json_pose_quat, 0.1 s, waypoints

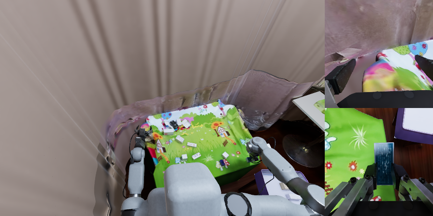R 328 -599 108, 1 -26 -97, -100 -3 -1, 25. L 664 204 158, 95 -14 -26, -14 -99 1, 100. Camera -63 73 1290, 62 -2 -78, -6 -100 -3
{"right": {"position": [0.328, -0.599, 0.108], "rotation": [0.090, 0.711, -0.691, 0.097], "gripper": 0.025}, "left": {"position": [0.664, 0.204, 0.158], "rotation": [0.046, 0.793, -0.053, 0.605], "gripper": 0.100}}

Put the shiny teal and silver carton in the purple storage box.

{"right": {"position": [0.283, -0.656, 0.106], "rotation": [0.092, 0.693, -0.709, 0.094], "gripper": 0.000}}
